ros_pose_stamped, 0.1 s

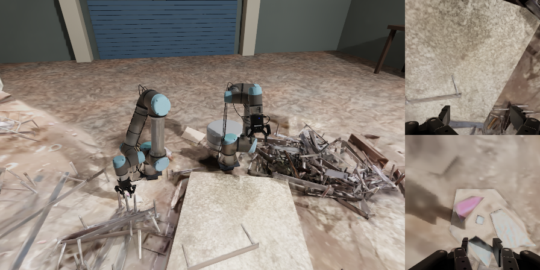R 238 -461 56, 0 0 -100, 11 99 0, 40. L 377 360 486, 48 0 -88, 2 100 1, 87. Camera 1375 -144 1206, -84 15 -53, 17 98 0
right_pose: {position: {x: 0.2382, y: -0.4612, z: 0.0564}, orientation: {x: -0.056, y: -0.998, z: 0.000, w: 0.001}}
right_gripper: {position: 0.0401}
left_pose: {position: {x: 0.3775, y: 0.3604, z: 0.4856}, orientation: {x: 0.010, y: 0.968, z: 0.003, w: 0.249}}
left_gripper: {position: 0.0875}

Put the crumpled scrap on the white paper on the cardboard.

right_pose: {position: {x: 0.2368, y: -0.4595, z: 0.0299}, orientation: {x: -0.056, y: -0.998, z: 0.000, w: 0.001}}
right_gripper: {position: 0.0005}
left_gripper: {position: 0.0876}
